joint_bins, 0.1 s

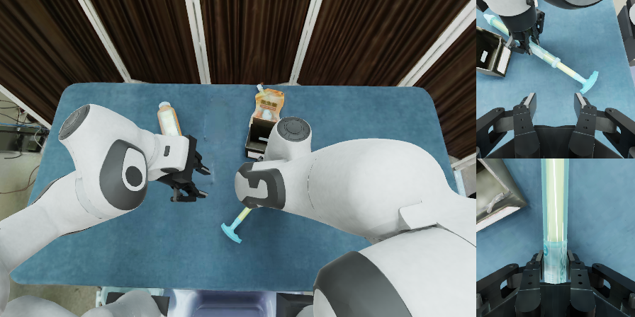R joints 21 13 -3 -148 8 159 2, 412 -112 45, -4 3 -100, -59 -81 0, 26. L joints -21 -26 6 -161 -40 136 59, 341 76 220, 0 -50 -87, -100 1 0, 48. Camera 154 -31 871, 37 3 -93, 7 -100 -1

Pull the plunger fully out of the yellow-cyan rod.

127 120 129 127 126 121 135 0 128 128 128 128 128 128 128 145
